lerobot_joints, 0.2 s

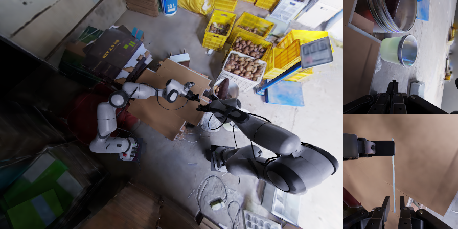R joints 38 -12 -10 -155 63 151 -18, 377 -189 533, 9 56 -82, -13 -81 -57, 21. L joints 6 67 -65 -99 16 163 -30, 468 -188 533, -13 -81 -57, -8 -57 82, 5. Camera 63 -2 1476, 25 6 -97, 10 -99 -3
{"right_j1.pos": 38.5, "right_j2.pos": -12.1, "right_j3.pos": -9.9, "right_j4.pos": -155.3, "right_j5.pos": 62.8, "right_j6.pos": 151.4, "right_j7.pos": -17.5, "right_grip.pos": 23, "left_j1.pos": 5.6, "left_j2.pos": 66.7, "left_j3.pos": -65.4, "left_j4.pos": -98.9, "left_j5.pos": 15.6, "left_j6.pos": 163.3, "left_j7.pos": -30.5, "left_grip.pos": 5}

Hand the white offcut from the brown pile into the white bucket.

{"right_j1.pos": 39.0, "right_j2.pos": -10.8, "right_j3.pos": -9.8, "right_j4.pos": -154.6, "right_j5.pos": 64.1, "right_j6.pos": 151.9, "right_j7.pos": -18.5, "right_grip.pos": 24, "left_j1.pos": 5.6, "left_j2.pos": 66.7, "left_j3.pos": -65.4, "left_j4.pos": -98.9, "left_j5.pos": 15.6, "left_j6.pos": 163.3, "left_j7.pos": -30.5, "left_grip.pos": 0}
